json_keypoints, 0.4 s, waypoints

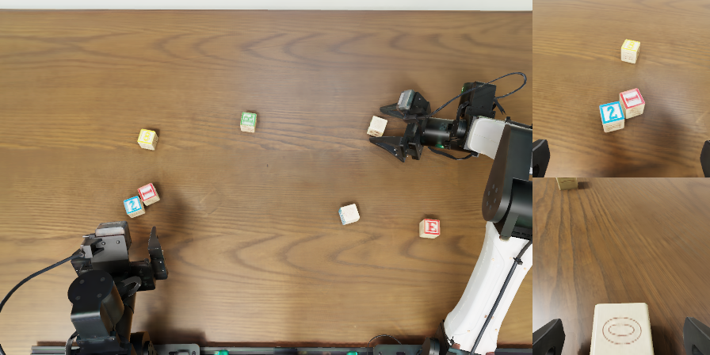R 461 -200 25, 33 85 -40, 93 -37 -1, 70. L 205 270 133, 88 9 -48, 10 -99 0, 89. Camera 38 36 920, 33 0 -95, 0 -100 0
{"right": {"points": [421.4, -302.3, 73.3, 419.6, -183.4, 25.6, 503.3, -216.6, 24.6]}, "left": {"points": [100.2, 259.0, 189.7, 210.8, 215.2, 132.6, 199.7, 324.1, 132.6]}}

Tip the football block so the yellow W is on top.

{"right": {"points": [419.7, -301.5, 71.8, 417.9, -183.2, 22.5, 501.2, -216.8, 20.7]}}
